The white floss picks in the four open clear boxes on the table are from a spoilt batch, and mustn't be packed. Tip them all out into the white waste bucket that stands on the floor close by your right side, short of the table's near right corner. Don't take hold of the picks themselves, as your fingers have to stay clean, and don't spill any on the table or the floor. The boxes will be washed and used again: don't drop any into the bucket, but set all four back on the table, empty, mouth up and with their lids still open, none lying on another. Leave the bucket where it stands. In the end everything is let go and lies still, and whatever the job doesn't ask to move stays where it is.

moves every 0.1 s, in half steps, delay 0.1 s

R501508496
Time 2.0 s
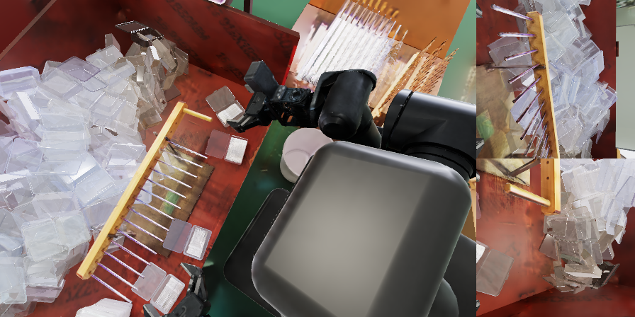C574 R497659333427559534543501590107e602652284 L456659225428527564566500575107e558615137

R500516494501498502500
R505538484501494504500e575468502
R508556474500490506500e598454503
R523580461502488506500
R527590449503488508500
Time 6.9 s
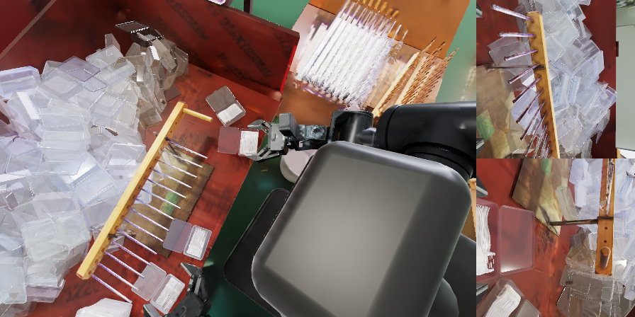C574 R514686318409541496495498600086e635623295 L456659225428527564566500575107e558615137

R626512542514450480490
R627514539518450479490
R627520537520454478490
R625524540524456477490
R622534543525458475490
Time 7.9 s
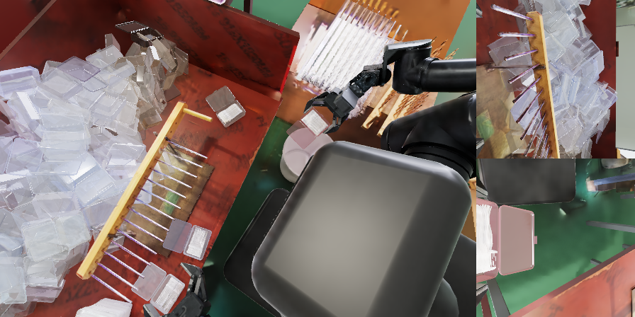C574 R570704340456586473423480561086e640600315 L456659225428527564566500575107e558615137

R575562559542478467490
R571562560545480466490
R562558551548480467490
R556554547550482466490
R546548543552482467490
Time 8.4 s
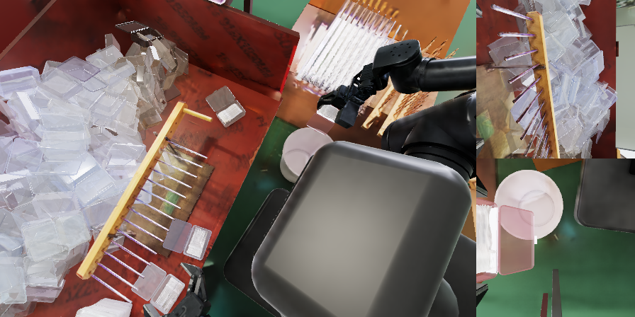C574 R589719357489599513408485537086e639602315 L456659225428527564566500575107e558615137

R538544542553482469490
R531536534556484471490
R527532531561486473490
R521528525563488479490
R517524520563488481490
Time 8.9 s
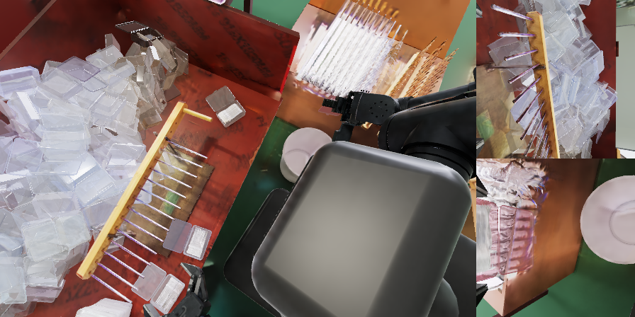C574 R597724368506579561402494518086e636612310 L456659225428527564566500575107e558615137

R510518516556490485490
R508516510549494488490
R505512509535496492490
R505512503523498494490
R501504504512500498490
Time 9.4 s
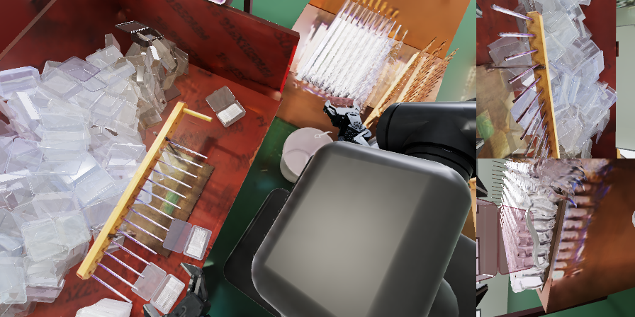C574 R600726372507548588400500508086e630630299 L456659225428527564566500575107e558615137

R497506499
hold
hold
hold
hold
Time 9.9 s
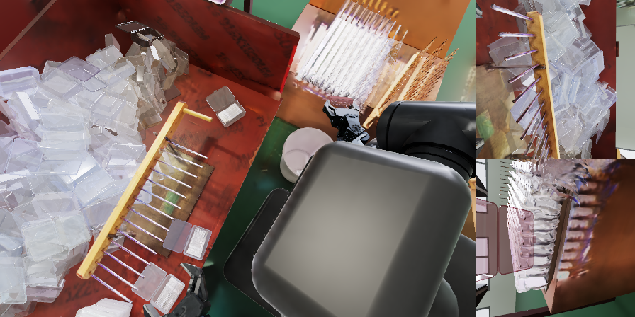C574 R600726372508547588400499509086e628633297 L456659225428527564566500575107e558615137

hold
hold
hold
hold
hold
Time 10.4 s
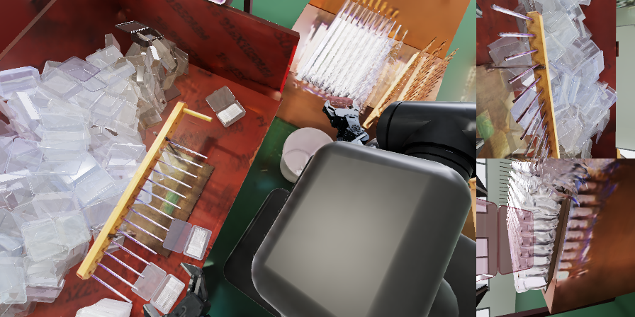C574 R600727372508547588400499509086e629631298 L456659225428527564566500575107e558615137

R496496493494504502490
R491492486487508506490
R476480472475514513490
R468470460464522519490
R450456447457524527490
R445448436451528531490
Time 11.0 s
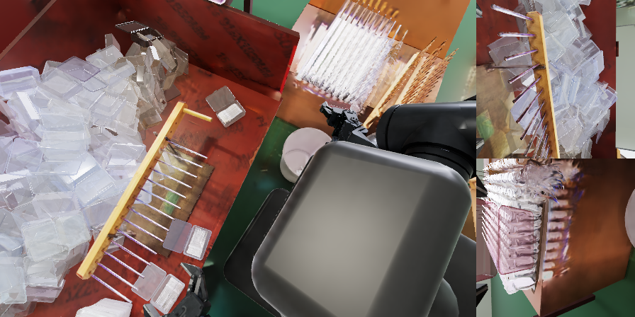C574 R593722363514570570405490529086e634623301 L456659225428527564566500575107e558615137

R440440434452526533490
R438436435453526535490
R438434435455526536490
R436428435460524537490
R436426435462524538490
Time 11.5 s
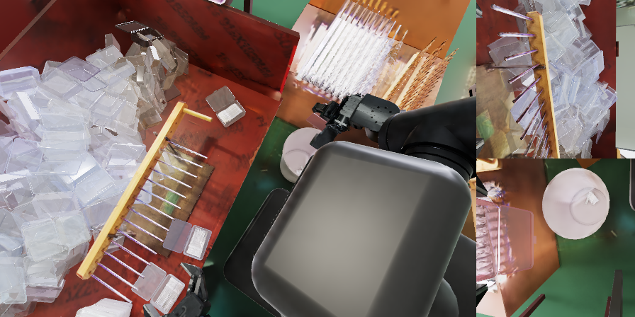C574 R575706343497596527424480561086e642609300 L456659225428527564566500575107e558615137

R437424439463526540490
R433422447466526543490
R431420452471526544490e512492430
R422428457473528545490
R413436460474528547490
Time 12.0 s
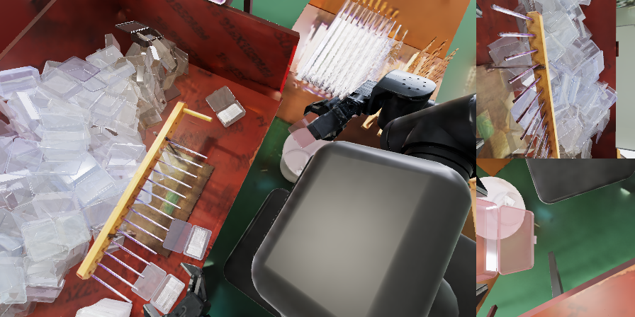C574 R557688327462592501450479584086e643610286 L456659225428527564566500575107e558615137

R394454475476532548490
R383468485480534547490
R372484489482532546490
R366494491483532544490
R365500495486534541490
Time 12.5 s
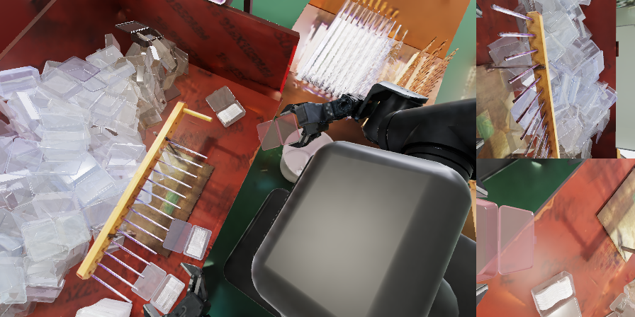C574 R527684324430571504486482597086e633627274 L456659225428527564566500575107e558615137

R361500494488534540490e432578492
R361500494489534537490e430570500
R365500493491532535490
R361500494492536532490
R361504496493540530490e399562482
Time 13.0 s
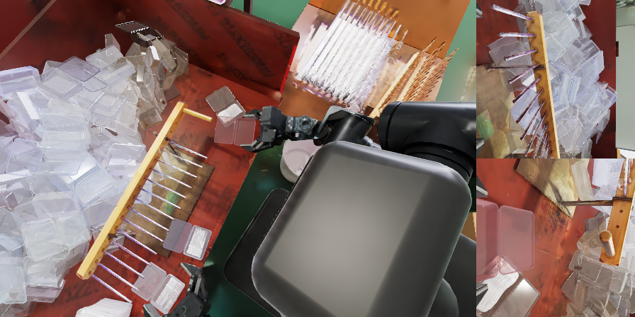C574 R497686324417551523521489597086e615643270 L456659225428527564566500575107e558615137

R363508496494540525490e396552493
R372516495494538521490
R391518497495534516490
R415520497496528512490e429528535
R441520501498518507490e453518537
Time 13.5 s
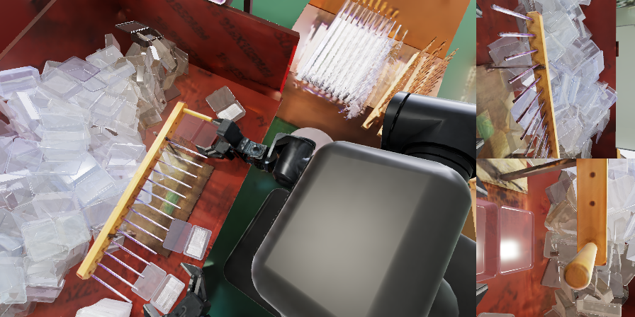C574 R469692324423539551556499583086e592654268 L456659225428527564566500575107e558615137

R458520500501510504490
R478518503501506502490
R487518500e494506532
R496510501501502502521e505504545
R499502503503500501521
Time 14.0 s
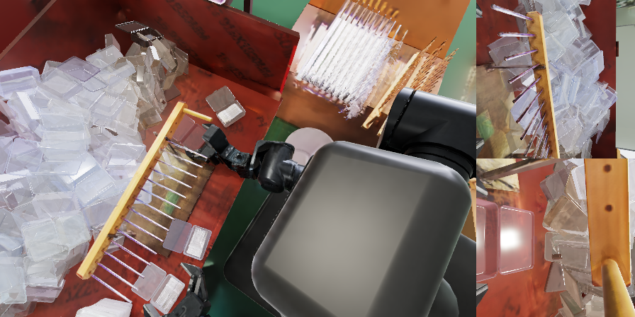C574 R464696324425538555559500581095e587656274 L456659225428527564566500575107e558615137

R500502500502500499517
R501498502500500500505e503500514
Re503500514
R499498504
hold
